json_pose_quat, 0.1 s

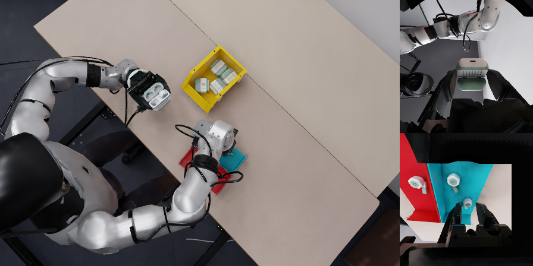R 349 -167 22, 9 -26 -96, 95 32 0, 26. L 280 27 207, 4 -87 50, 100 3 -3, 53. Camera 232 -182 838, 10 13 -99, 75 -66 -1
{"right": {"position": [0.349, -0.167, 0.022], "rotation": [0.113, 0.576, 0.805, -0.081], "gripper": 0.026}, "left": {"position": [0.280, 0.027, 0.207], "rotation": [0.616, 0.339, 0.368, -0.609], "gripper": 0.053}}

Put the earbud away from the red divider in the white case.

{"right": {"position": [0.348, -0.169, 0.015], "rotation": [0.113, 0.576, 0.805, -0.085], "gripper": 0.025}, "left": {"position": [0.279, 0.027, 0.207], "rotation": [0.615, 0.339, 0.369, -0.609], "gripper": 0.012}}
